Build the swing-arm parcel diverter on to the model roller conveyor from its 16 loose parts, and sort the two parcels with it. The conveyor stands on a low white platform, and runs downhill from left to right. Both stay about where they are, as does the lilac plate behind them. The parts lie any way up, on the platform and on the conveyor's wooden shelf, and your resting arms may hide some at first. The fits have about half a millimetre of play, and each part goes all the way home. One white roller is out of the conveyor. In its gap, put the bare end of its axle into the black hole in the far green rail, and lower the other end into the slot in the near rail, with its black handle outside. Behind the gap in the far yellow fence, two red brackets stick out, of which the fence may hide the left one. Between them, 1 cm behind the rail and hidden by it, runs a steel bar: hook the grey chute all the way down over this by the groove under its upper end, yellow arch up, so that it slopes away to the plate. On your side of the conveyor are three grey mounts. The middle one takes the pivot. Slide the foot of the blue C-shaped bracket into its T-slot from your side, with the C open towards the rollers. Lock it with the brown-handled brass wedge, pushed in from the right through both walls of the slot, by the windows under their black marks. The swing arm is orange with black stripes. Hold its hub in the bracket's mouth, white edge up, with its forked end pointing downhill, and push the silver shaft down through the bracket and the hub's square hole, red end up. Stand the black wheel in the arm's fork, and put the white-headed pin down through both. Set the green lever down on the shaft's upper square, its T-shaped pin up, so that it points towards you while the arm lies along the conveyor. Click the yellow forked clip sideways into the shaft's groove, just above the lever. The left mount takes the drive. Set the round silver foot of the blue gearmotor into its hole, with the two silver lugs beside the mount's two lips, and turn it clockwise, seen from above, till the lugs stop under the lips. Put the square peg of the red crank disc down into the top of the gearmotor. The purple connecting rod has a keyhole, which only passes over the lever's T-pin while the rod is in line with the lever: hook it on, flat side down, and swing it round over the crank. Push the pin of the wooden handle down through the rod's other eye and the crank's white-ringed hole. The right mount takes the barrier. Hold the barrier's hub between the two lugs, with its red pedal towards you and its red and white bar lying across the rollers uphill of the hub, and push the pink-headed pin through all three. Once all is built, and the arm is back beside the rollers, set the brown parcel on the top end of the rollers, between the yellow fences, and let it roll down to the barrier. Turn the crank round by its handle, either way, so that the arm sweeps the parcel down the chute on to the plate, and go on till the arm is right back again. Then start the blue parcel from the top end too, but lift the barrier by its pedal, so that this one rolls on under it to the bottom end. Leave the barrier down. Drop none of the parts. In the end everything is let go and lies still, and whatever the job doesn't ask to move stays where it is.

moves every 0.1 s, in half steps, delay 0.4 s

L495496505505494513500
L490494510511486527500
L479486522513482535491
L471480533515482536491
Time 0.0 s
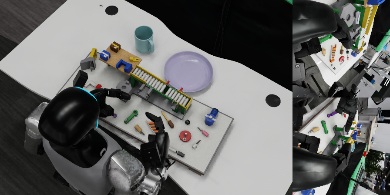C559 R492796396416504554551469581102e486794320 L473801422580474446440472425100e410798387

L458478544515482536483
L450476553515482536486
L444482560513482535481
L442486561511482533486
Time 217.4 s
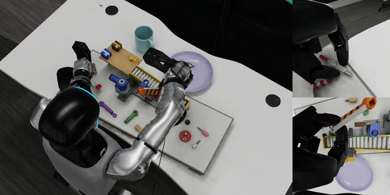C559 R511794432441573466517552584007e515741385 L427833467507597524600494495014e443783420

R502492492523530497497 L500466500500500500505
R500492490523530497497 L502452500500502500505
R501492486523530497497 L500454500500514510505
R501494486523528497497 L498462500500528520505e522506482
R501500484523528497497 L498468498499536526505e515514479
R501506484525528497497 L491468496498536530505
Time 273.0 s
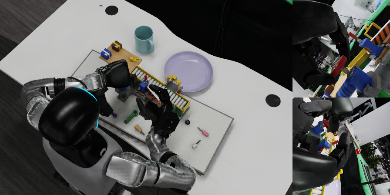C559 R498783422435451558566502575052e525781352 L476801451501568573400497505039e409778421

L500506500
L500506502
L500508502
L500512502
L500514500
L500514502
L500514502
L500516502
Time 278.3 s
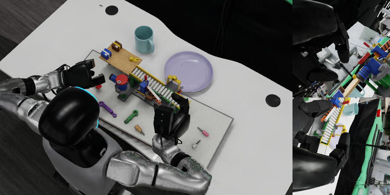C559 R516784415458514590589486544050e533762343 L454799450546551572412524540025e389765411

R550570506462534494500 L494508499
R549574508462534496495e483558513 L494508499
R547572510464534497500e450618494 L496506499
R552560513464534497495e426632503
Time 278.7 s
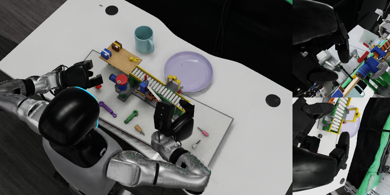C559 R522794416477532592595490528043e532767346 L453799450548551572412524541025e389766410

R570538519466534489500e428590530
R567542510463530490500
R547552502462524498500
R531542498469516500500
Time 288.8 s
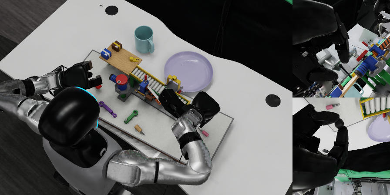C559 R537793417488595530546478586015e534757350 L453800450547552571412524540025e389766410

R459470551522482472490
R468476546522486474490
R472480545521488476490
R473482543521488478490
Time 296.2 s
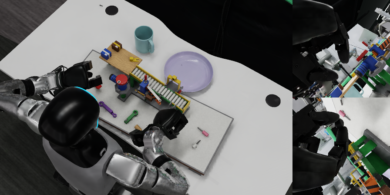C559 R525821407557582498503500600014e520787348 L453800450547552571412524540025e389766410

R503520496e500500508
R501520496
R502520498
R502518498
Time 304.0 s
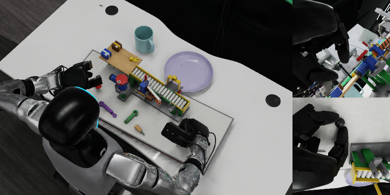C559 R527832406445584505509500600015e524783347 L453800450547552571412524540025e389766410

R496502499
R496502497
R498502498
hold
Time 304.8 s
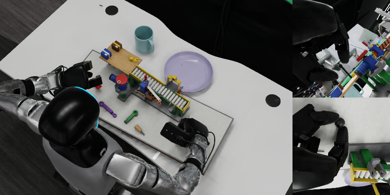C559 R526832406446584504508500600015e524783346 L453800450547552571412524540025e389766410

hold
R500494498
R500486498
R500466500
R503448505
R501434515502512490490
R496432518496522481490
R489432522491530474490
R484432525490534469490
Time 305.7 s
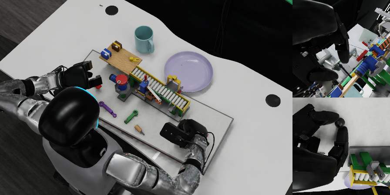C559 R526830404446584501508504600015e524782344 L453800450547552571412524540025e389766410

R484432527489534467490
R482434527489534467490
R480438528487534467490
R480442526487536467490
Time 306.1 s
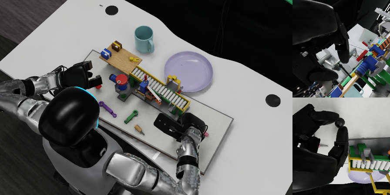C559 R523820407456590501522510597015e526779344 L453800450547552571412524540025e389766410

R479448530486536468490
R479454530488538469490
R488464549499534467490
R498468557507530465490
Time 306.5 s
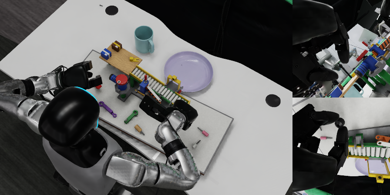C559 R517808413473596498540513591015e526777357 L453800450547552571412524540025e389766410

R500472557511524470490
R511476535508518479490
R521486525512512484490
R520496521513506486490
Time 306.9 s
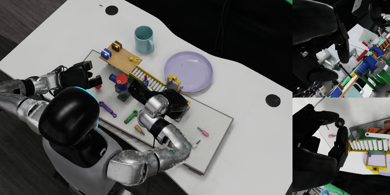C559 R511804419486599493556514581015e520776372 L453800450547552571412524540025e389766410

R510506522512502492490e476522499
R506506520511502494490e476520499
R508502518511502494490
R508498518512502492490
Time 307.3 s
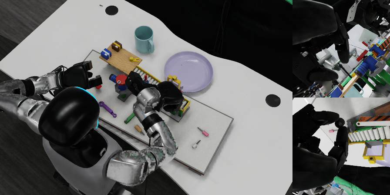C559 R512804423494600497564507576015e512782376 L453800450547552571412524540025e389766410

R506502518511502494490
R503502517511500494490
R503496513509500494490
R502492511507500495490
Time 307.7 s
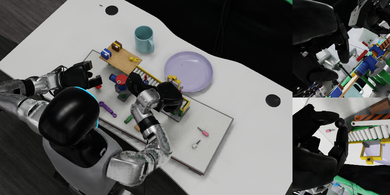C559 R513807425495600500565503576015e508785375 L453800450547552571412524540025e389766410

R502488509505500495490
R500488508505498495490
R500486508507498495490
R500486510507498495490
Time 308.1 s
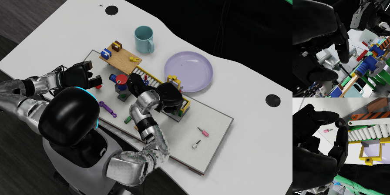C559 R513809426496600502566501575015e507786375 L453800450547552571412524540025e389766410

R500486510507498495490
R501490506
R502494502
hold
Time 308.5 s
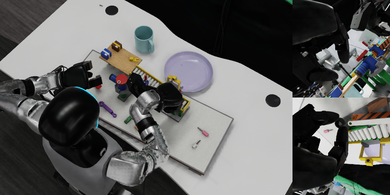C559 R513809426496600503566500575015e507786375 L453800450547552571412524540025e389766410

hold
hold
hold
R500508500496500497490
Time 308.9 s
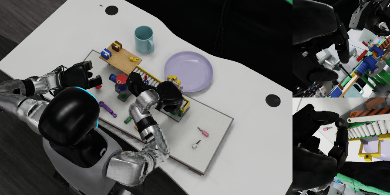C559 R513807427497600505565498576015e507786375 L453800450547552571412524540025e389766410

R500516500495500497490
R500518498493500496490
R498514498494500501490
R499510496
R498512498
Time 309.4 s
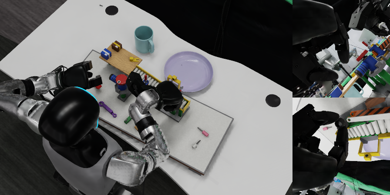C559 R514808427498600505565497576015e507786375 L453800450547552571412524540025e389766410

R498516498
R498520498
R498520498
R496518501
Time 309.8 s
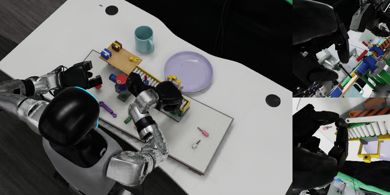C559 R514809428500600504565497576015e506786376 L453800450547552571412524540025e389766410

R493516503
R496514501
R496510497e488508498
R496508497
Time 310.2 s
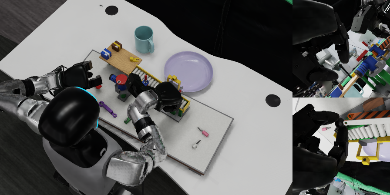C559 R513810428500600504565497576015e505787375 L453800450547552571412524540025e389766410

R501504496
R500504498
R498504498
R498504498
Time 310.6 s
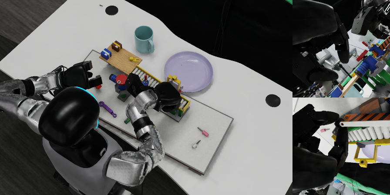C559 R513812429499600503565498576015e503787376 L453800450547552571412524540024e389766410

hold
hold
hold
hold
R498498500498500500490
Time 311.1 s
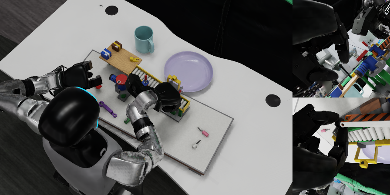C559 R513812428499600503565499576015e503788375 L453800450547552571412524540024e389766410

R495498497495500497490
R496496499
R498496502
hold
hold
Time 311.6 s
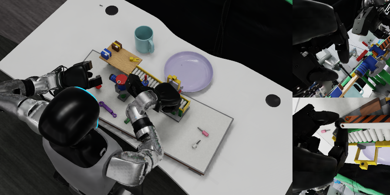C559 R512813428499600501566500575015e503788375 L453800450547552571412524540024e389766410

hold
hold
R500496502
hold
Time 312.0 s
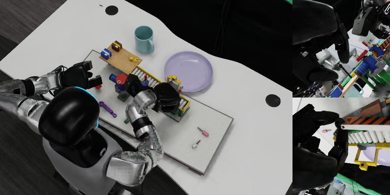C559 R512812428500600500566500576015e503788376 L453800450547552571412524540024e389766410

hold
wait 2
R500500500503500505490
R500502500506500509490
R500502500507500514490
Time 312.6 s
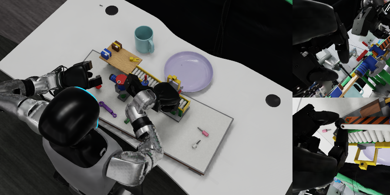C559 R512812428500600500565500576015e503788376 L453800450547552571412524540024e389766410

R500504498507500516490
R500504498504500511490
R498504498503500507490
R498502500
R498502502
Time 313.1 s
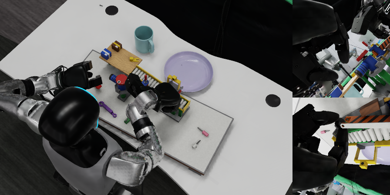C559 R512812428496600503565500576015e503788375 L453800450547552571412524540024e389766410

R497502504
R497502504
R497502505
R494502507
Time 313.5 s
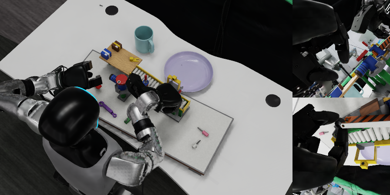C559 R512812428492600505565501576015e503788374 L453800450547552571412524540024e389766410

R494502509
R494500509
R497502505
hold
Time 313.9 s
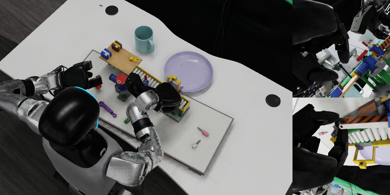C559 R511812429492600505565501576015e502788375 L453800450547552571412524540024e389766410

hold
hold
hold
R500500500498500500522
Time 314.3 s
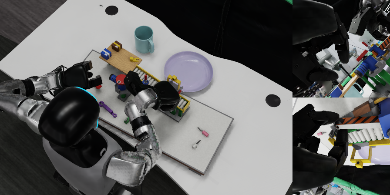C559 R510812430492600505565501576015e501788376 L453800450547552571412524540024e389766410

R500500500498500500522
R500500500500500500515
R498500500500498500511
R498500500500498500508
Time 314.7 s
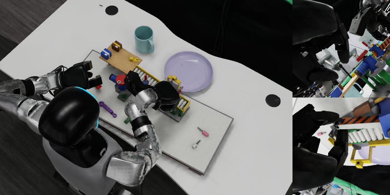C559 R510812430492600505566501575015e501788376 L453800450547552571412524540024e389766410

R498500500500500500507
R500502500500500500506
R500502498500500500505
R500502498500500500505
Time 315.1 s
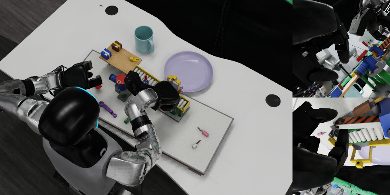C559 R510812430492600505565502576025e501788376 L453800450547552571412524540024e389766410

R500492500500500500505
R502482498500500500505
R506464499
R504450501
R506454499505514505500
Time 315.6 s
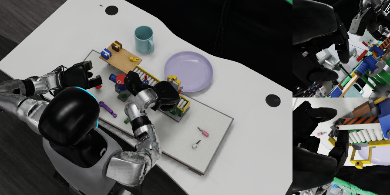C559 R510812430491600504565502576027e502787377 L453800450547552571412524540024e389766410

R509466498508530512500
R519480498511540517500
R527488498510544520500
R534494495510542520500
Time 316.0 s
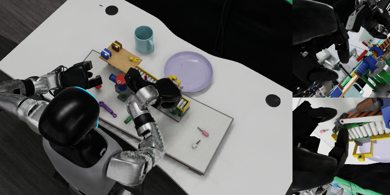C559 R511806430491600505566502575027e504785378 L453800450547552571412524540024e389766410

R538496494512542521500e493498505
R539500490512542521500e498500502
R544504487512542523500
R546510483510542520500
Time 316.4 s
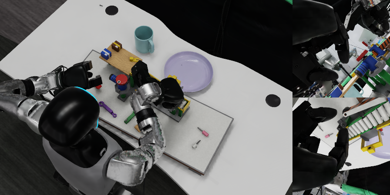C559 R514803429482597513582507557027e504783380 L453800450547552571412524540024e389766410

R546508483512542521500
R548514477510542520500
R546516475510542520500
R549518470508542518500
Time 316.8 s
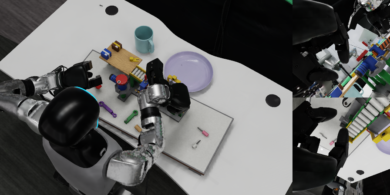C559 R520804428473593526591516537027e504783380 L453800450547552571412524540024e389766410

R548520465506542518500
R549524459505544515500
R546528457503544513500
R544532448498544510500
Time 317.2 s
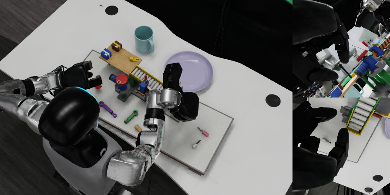C559 R526806424469587537595526518027e503784380 L453800450547552571412524540024e389766410

R541532443494542507500
R533532440484540497500
R529532439476536489500
R519518459482522490500
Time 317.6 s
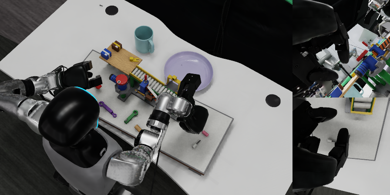C559 R534811417472583548593536492027e501785380 L453800450547552571412524540024e389766410

R516514464478516487500
R511514470473514484500
R506512479478510487500
R506514483478508487496
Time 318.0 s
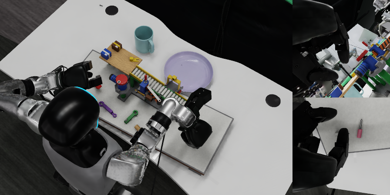C559 R539818407483587546588534467027e498785380 L453800450547552571412524540024e389766410

R506514483477506485500
R502514490478506487500
R503508495486502491500
R502506502488500491500
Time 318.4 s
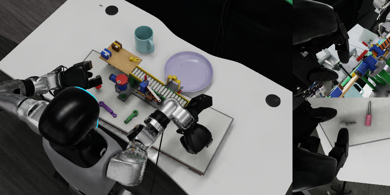C559 R541821401493594534586523454027e496784382 L453800450547552571412524540024e389766410

R504506503486500491500e494474519
R503510507486502491500e495470522
R504514501484504490500
R504514499486504491500
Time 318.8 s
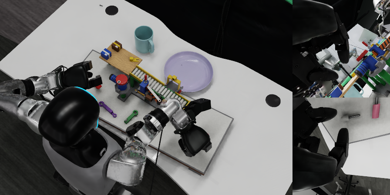C559 R540824397500598521584511447027e494781385 L453800450547552571412524540024e389766410

R505506505491500492500
R507498508497498493500
R508492510501496494500
R510488510501496494500
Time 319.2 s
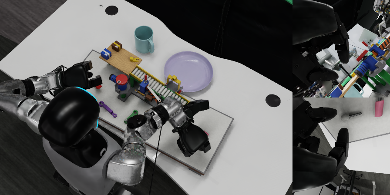C559 R540827397504599511582503443027e494778387 L453800450547552571412524540024e389766410

R512488511501496494500
R510488510501496494500
R508490510501496494500
R507492508
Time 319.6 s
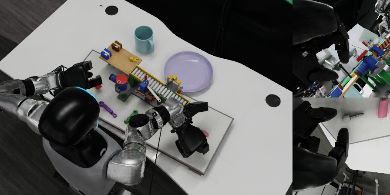C559 R539828396504599510582502443027e495778387 L453800450547552571412524540024e389766410

R503496505
hold
hold
hold
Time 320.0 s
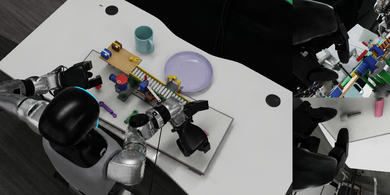C559 R541827397506599510583500444027e495777387 L453800450547552571412524540024e389766410

R500510502500508502500
R500518502498516502500
R494522501499516504500
R487526501501510506500
R489524502501506504500
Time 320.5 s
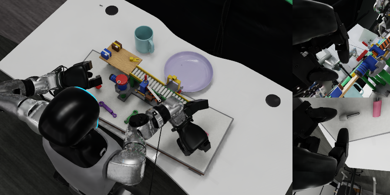C559 R541827398508599510582499443027e496777387 L453800450547552571412524540024e389766410

R495520503
R493520503
R494520501
R494518499499500504491
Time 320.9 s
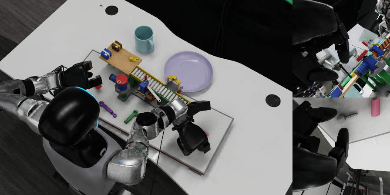C559 R541830398508599508578499437027e500775387 L453800450547552571412524540024e389766410

R494514499499502504491
R492512498501502504477
R490510498501502504481
R492508498501500504491
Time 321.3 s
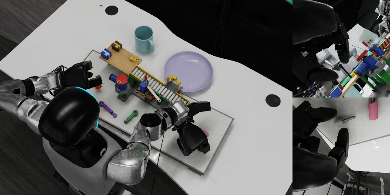C559 R542832398509599508578499437025e502776386 L453800450547552571412524540024e389766410

R495506497499500504495
R495506497499500504495
R495506497499500504495
R495506497
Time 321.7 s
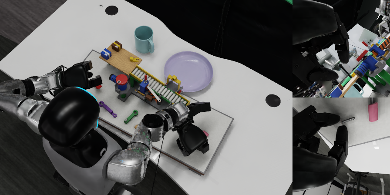C559 R541832399508599509578499437008e503776386 L453800450547552571412524540024e389766410

R495506497
R495506497
R496506497
R496506497
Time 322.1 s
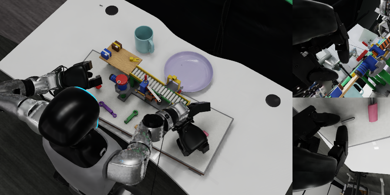C559 R541832399508599509578499437008e503776386 L453800450547552571412524540024e389766410

R496506497
R496506497
R495506497
R495506497
R495506497
R496506497
R496506497
